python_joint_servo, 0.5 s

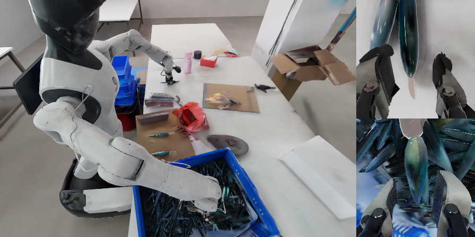R joints 15 -54 -65 -48 -122 -8 -47, 517 -464 59, 8 -2 -100, 31 95 0, 40. L joints -3 -29 46 -55 -34 11 -40, 391 632 35, 9 20 -97, 45 -88 -14, 40. Camera 378 -634 885, 5 68 -73, 100 -7 0
right.servo_j([0.268, -0.944, -1.140, -0.832, -2.130, -0.148, -0.827])
right.gripper.move(0.040)
left.servo_j([-0.058, -0.504, 0.806, -0.966, -0.591, 0.184, -0.700])
left.gripper.move(0.040)

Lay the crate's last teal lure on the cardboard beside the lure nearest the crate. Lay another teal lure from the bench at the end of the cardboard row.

right.servo_j([0.216, -0.963, -1.130, -0.780, -2.124, -0.130, -0.824])
right.gripper.move(0.041)
left.servo_j([-0.001, -0.539, 0.796, -0.906, -0.620, 0.157, -0.685])
left.gripper.move(0.041)
